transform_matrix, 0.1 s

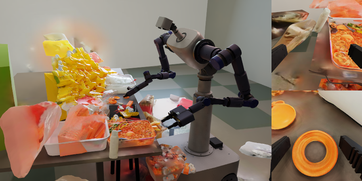R 344 -455 23, 56 -58 -59, -71 -70 0, 66. L 379 420 164, 93 -2 -37, -2 -100 -1, 82. Camera 1009 1614 861, -32 -88 -34, -94 34 0
right matrix: 0.418 -0.712 0.564 0.344 -0.418 -0.702 -0.576 -0.455 0.806 0.005 -0.591 0.023; gripper: 0.066
left matrix: 0.366 -0.024 0.930 0.379 -0.018 -1.000 -0.019 0.420 0.931 -0.010 -0.366 0.164; gripper: 0.082

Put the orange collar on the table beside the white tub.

right gripper: 0.075
left matrix: 0.366 -0.023 0.930 0.379 -0.018 -1.000 -0.017 0.420 0.930 -0.011 -0.366 0.164
